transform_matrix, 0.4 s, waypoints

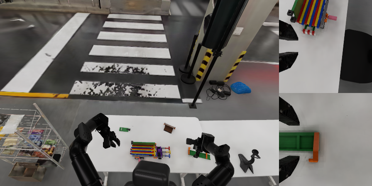R 423 -508 35, -1 0 -100, 97 -25 -1, 67. L 435 224 181, -14 -35 -92, -17 93 -33, 26. Camera -95 78 1398, 69 -4 -72, -2 -100 3
right matrix: 0.254 0.967 -0.007 0.423 0.967 -0.254 0.002 -0.508 0.000 -0.008 -1.000 0.035; gripper: 0.067
left matrix: -0.975 -0.170 -0.144 0.435 -0.110 0.930 -0.352 0.224 0.194 -0.327 -0.925 0.181; gripper: 0.026

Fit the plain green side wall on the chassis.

right matrix: 0.260 0.966 -0.002 0.424 0.966 -0.260 0.002 -0.509 0.002 -0.003 -1.000 0.012
left matrix: -0.975 -0.171 -0.144 0.435 -0.111 0.930 -0.351 0.224 0.194 -0.326 -0.925 0.181; gripper: 0.025
